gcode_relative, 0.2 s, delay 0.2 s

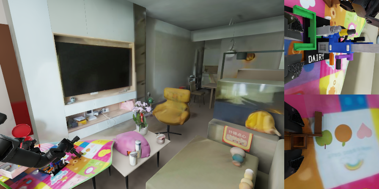R 594 -94 29, 50 -7 -86, -21 -98 -4, 34. L 362 113 73, 6 -86 -50, -100 -8 3, 29. Camera -243 -1218 1021, 89 39 -24, 41 -91 0

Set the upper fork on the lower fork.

T1 G91 G1 X-0.3 Y-0.1 Z18.6 A-0.1 B0.0 C0.0 S0.0
T2 G91 G1 X0.0 Y0.0 Z0.0 A0.0 B0.0 C0.0 S29.9
